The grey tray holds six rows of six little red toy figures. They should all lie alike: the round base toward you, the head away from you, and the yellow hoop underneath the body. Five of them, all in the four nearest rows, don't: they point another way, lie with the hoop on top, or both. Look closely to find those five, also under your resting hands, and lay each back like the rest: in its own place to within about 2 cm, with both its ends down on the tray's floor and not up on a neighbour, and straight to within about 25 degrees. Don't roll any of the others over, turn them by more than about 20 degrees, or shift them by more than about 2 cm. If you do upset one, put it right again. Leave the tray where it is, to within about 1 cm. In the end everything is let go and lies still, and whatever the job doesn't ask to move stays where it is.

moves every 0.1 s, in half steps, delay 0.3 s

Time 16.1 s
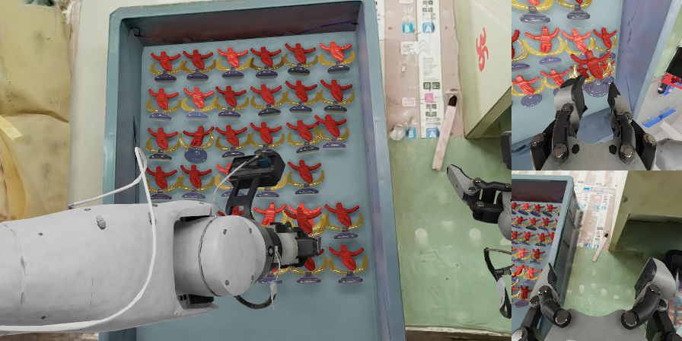C576 R557673292488556582599503513121e568671169 L500696274541590514591459499032e427578245

L531528545
L516522523e514536503
L507512507e501520501
L503504503
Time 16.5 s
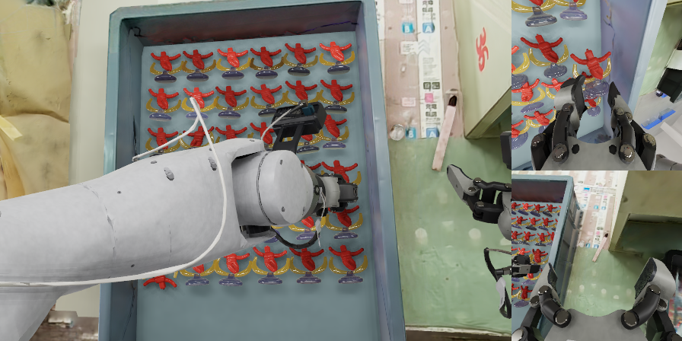C576 R557673292488556582599503513121e568671169 L511702288542590515591458497032e437588248

L498498504
hold
hold
L498506504
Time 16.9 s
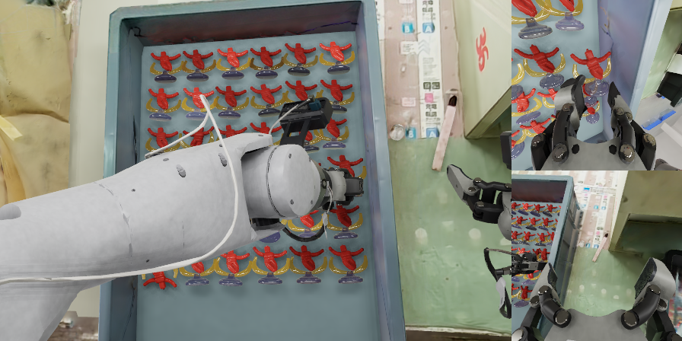C576 R557673292488556582599503513121e568671169 L512703289542589515591458497032e438591248

L497514506499498499500
L498530504
L497542503497498497500
L497544500
L497540500
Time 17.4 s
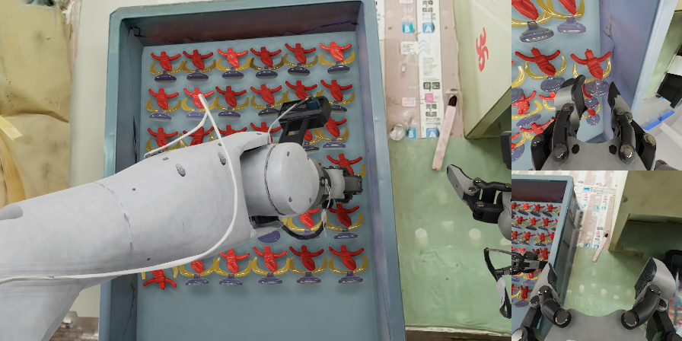C576 R557673292488556582599503513121e568671169 L511706290543589515590457498032e438594248

L500526497
L499516499
L499508501501502501514
L500504500501502501510
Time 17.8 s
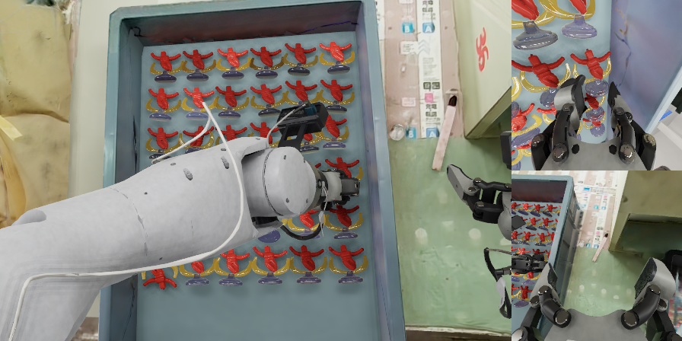C576 R557673292488556582599503513121e568671169 L511713290543589514590456499032e440599248

L501500499500500500506e494506500
Le492506500
hold
hold
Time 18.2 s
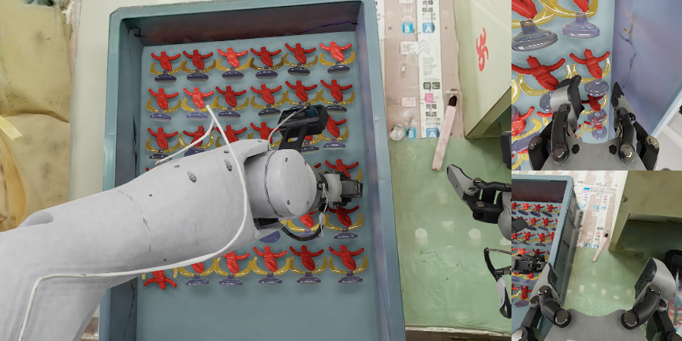C576 R557673292488556582599503513121e568671169 L511714290543589515590457498042e440600248

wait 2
L496494498
L493488498
L482472498500500503500
L472460496500500506500
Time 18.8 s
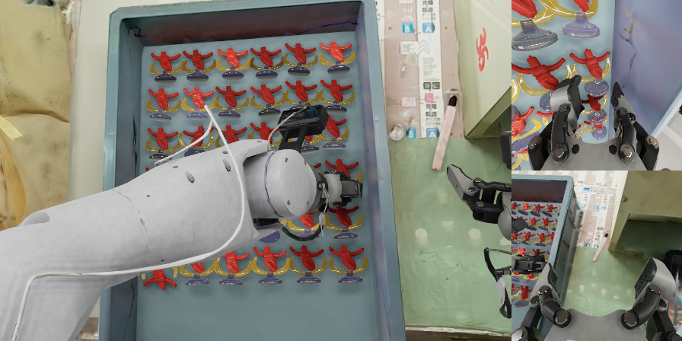C576 R557673292488556582599503513121e568671169 L511714289543589514590456499042e439600248

L451450488495500513500
L431446479492498521500
L408452474490498531500
L392460466489500538500e465444489
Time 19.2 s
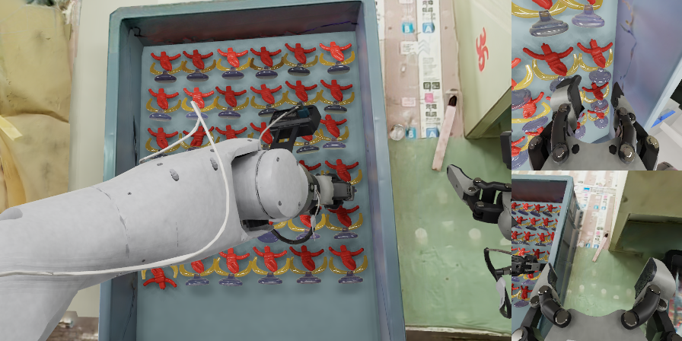C576 R557673292488556582599503513121e568671169 L505707287539591512592461499042e435593248

L388480464487498542500e472464490
L395494463486498538500
L414510468489500532500
L427518477492500527500
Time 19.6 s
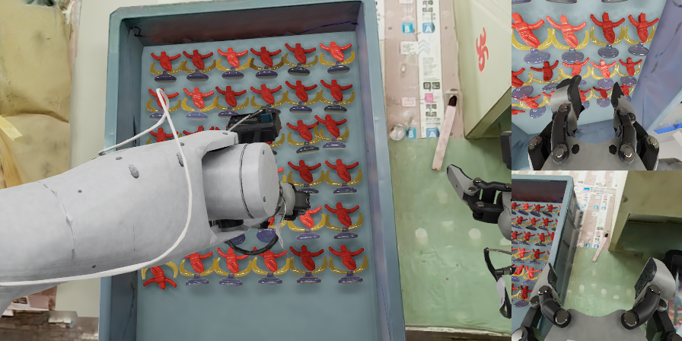C576 R557673292488556582599503513121e568671169 L483700280512599504599487504042e430582247

L458518484494502517500
L478516493498500510500
L492510500
L497504500
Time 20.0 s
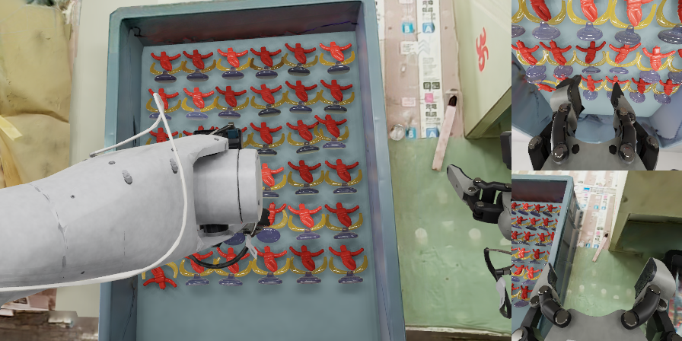C576 R557673292488556582599503513121e568671169 L469703274494600496600506504042e431580246

hold
hold
L498510504
L497520506
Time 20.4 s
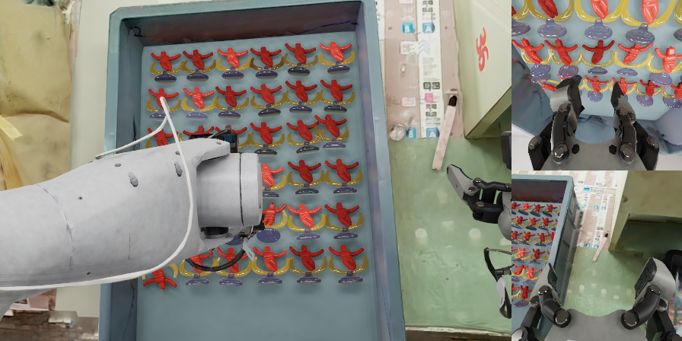C576 R557673292488556582599503513121e568671169 L468704274492600496600508504042e431581247

L496538501
L496552501
L496544498
L496530498
L499514501500500500495
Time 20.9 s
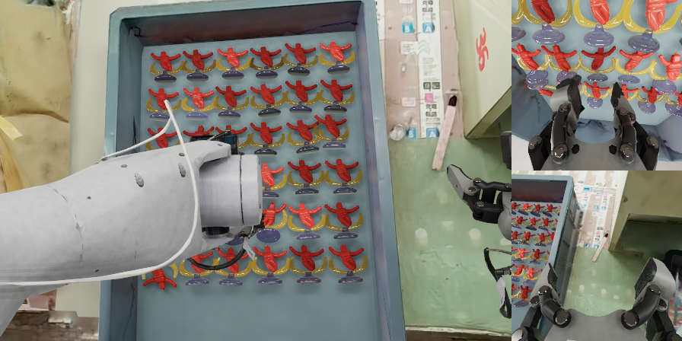C576 R557673292488556582599503513121e568671169 L467711275492600496600508504042e432585247

L499506501500500500495
L500502503500502500492
L499502501500502500492
L500500500500500500492
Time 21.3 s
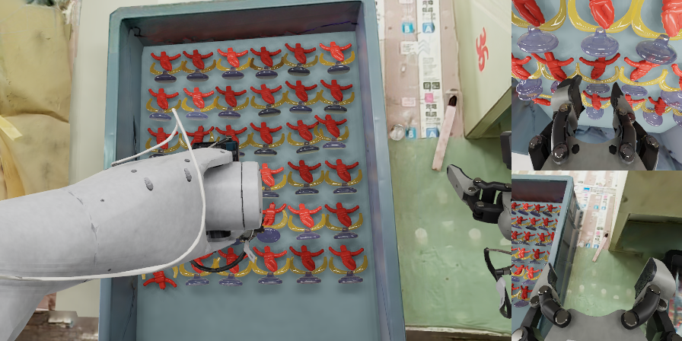C576 R557673292488556582599503513121e568671169 L467714274492600496600508505038e433589248

L500500500500500500492
L500500500500500500492
L500500500500500500495
R493498495500492497460 L500492500500500500495
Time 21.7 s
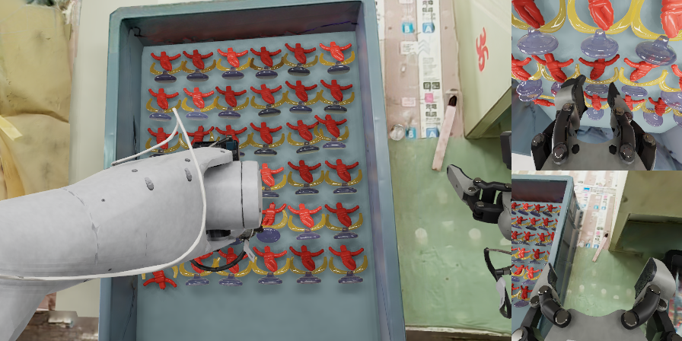C576 R557673292488556582599503513121e568671169 L467715274492600496600508504030e433589248

R488496490500484492460 L500484500500500500506
R478492479501466483460 L501462501501500499500
R467488470502452476460 L503446500502500496500
R463484463508440471469 L511424498505498482500
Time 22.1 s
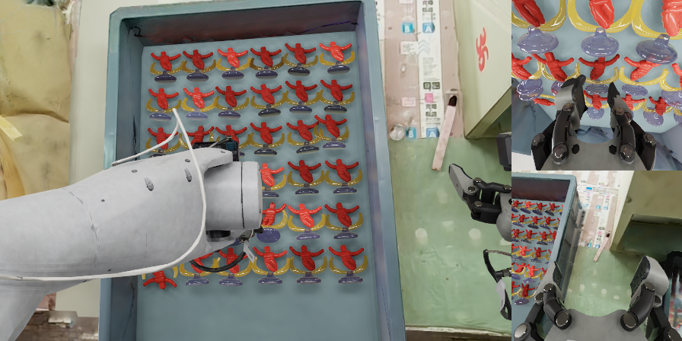C576 R555673291484556581598500519089e571671169 L467713274492600496600508504030e432587248

R455484457513432469484 L519412494507496469500
R456484456522430471500 L529400487511492447500e363454452
R454484456528430474500 L539394480513492431500e334478433
R455488454531434477500 L541396473513490423500
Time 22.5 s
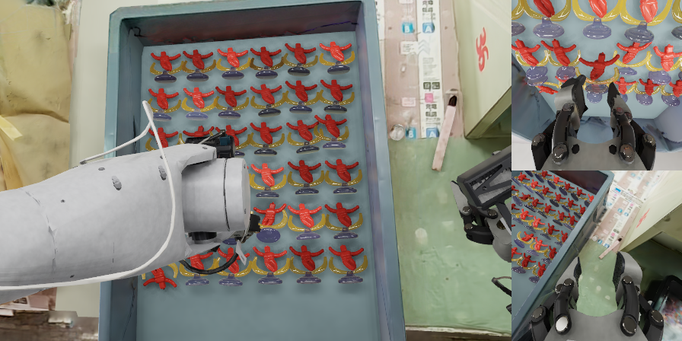C576 R546670285464557574583484553048e581668168 L468702273500600498600500504030e424580245

R455488457536436480500e570456496 L545400472513490420500
R455490457542438486500e567456493 L538412470510492420500
R452496451546438485500 L537422472510492420500
R448494450553442492500 L534438469509492421500e432584441
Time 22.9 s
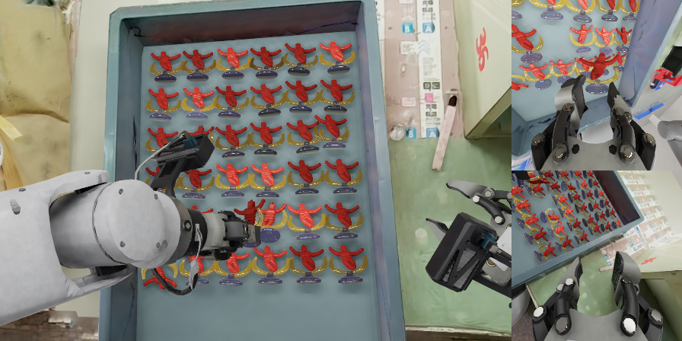C576 R534665275435547560539453579047e595661166 L479679268556583510582444507030e394578230

R443492444561440495500e582426515 L535446467506494421500e459590462
R442494440568444497500e569434518 L531458472503494429500
R446502438568448497500e537462520 L525470477504496439500
R448498450564460504500 L519484482503498459500
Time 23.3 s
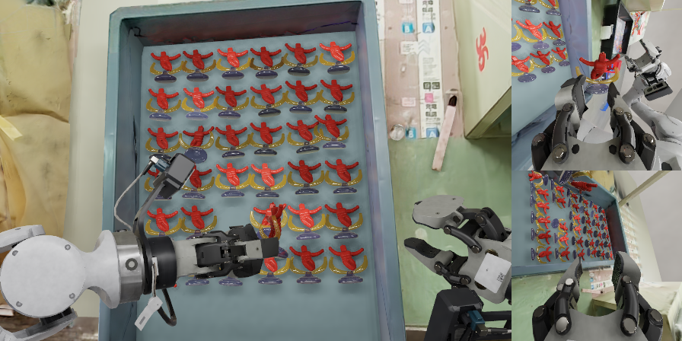C576 R524660268417529547508423563047e606653167 L488663263592534517534406502030e379590219

R449492460562470508500 L515496486501500475500
R447492470548480510500 L509496495500500489500e500530494
R450494481535486511500 L501504499e493522487
R462494491520492506500
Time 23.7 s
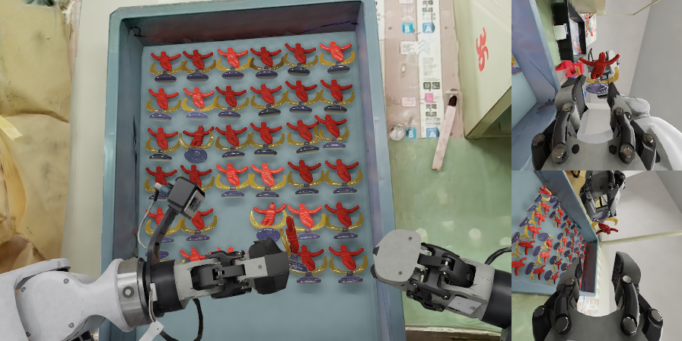C576 R513658257404509528496401517047e611648170 L492658259598501520501400500030e379601219

R473498500508496503500
R486498502
R496500501
hold
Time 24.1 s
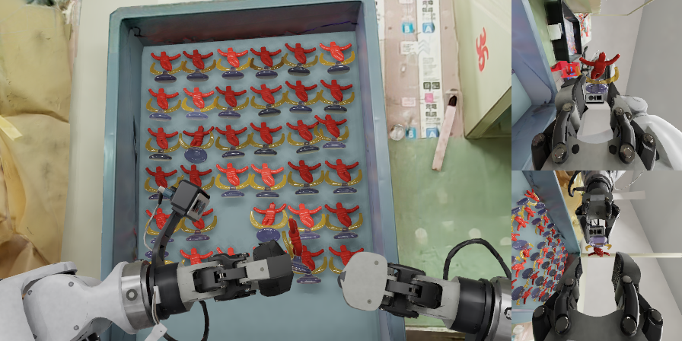C576 R505657254403500522500400500047e607653172 L493658259598501520501400500030e379604219

hold
R490502501
R481502504500502500500
R464502508
R452500509499502501500
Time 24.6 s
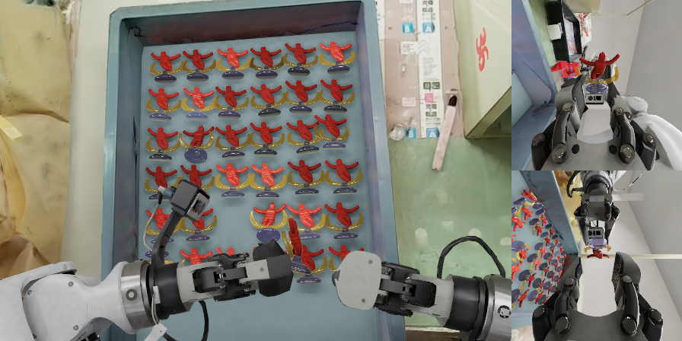C576 R504657255402499522500400499047e605654173 L492658259598501520501400500030e379604219

R459498508
R472498505
R486500505500500500495
R494500503500500500495
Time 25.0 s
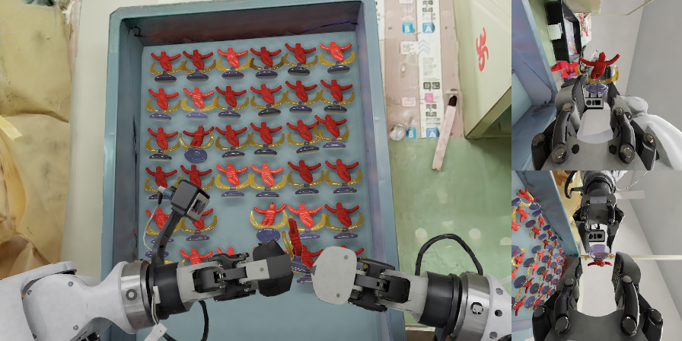C576 R496658256403499524501400500047e602657175 L492658259598501520501400500030e379604219

R499502501500500500492
R500502500500500500492
R500502500500500500492
R500500500500500500492
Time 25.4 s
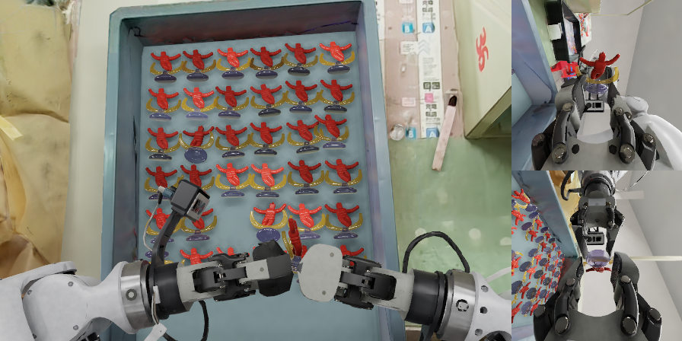C576 R495658257403499524501400499040e600658176 L492658259598501520501400500030e379604219

R500500500500500500492
R500500500500500500492
R500500500500500500492
R500500500500500500495
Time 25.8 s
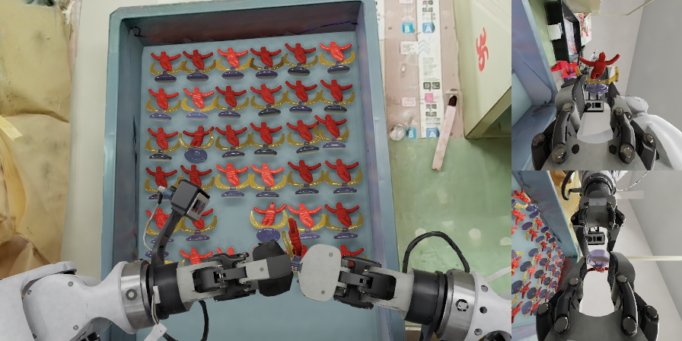C576 R495658257403499524501400499031e600658176 L492658259598501520501400500030e379604219

R500500500500500500506 L500500500500500500517
L500500500500500500517
R507500499 L490500498500500500511
R514502498500500497500 L480500496
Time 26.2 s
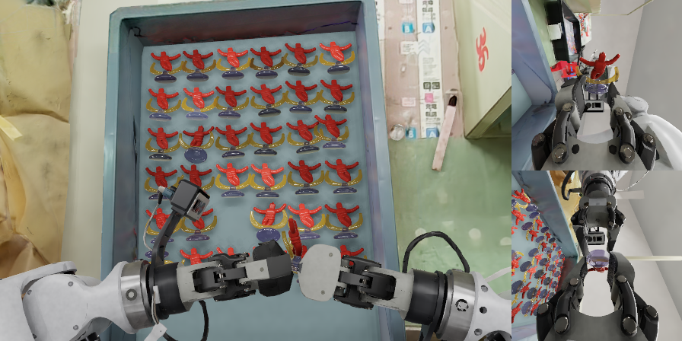C576 R495658257403499524501400499031e600658176 L492658259598501520501400500035e378604218

R511510500496498481500 L455498498e473500459
R506516503496494469500 L434494499497500503500e464496443
R484520512495488450500 L408494512493500507500
R464532520493486436500 L392488518493502510500
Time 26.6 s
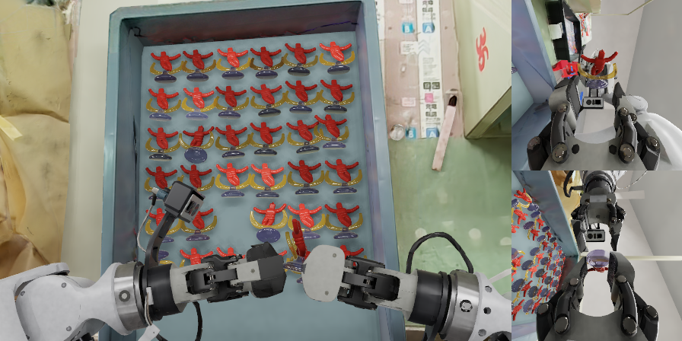C576 R496660256403505523495400502031e601657179 L488658258598501518501400500046e376603214

R445532526499482431500 L380484529491500514500
R434540528499480428500 L377482535489500515500
R428552534504482425500e425434687 L392482534491500514500
R426560535509484424500e428330719 L410482532494500511500
